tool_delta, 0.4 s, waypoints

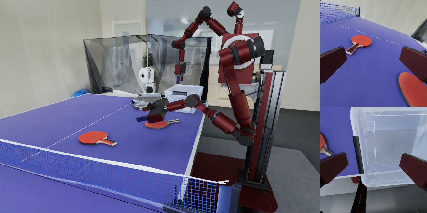R 168 212 1455, -2 99 11, 41 -10 90, 92. L -101 319 905, -88 34 32, 23 -28 93, 92. Camera 482, 0 29 96, 100 0 0

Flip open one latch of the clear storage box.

R477461540502493494499 L502498499500500500500
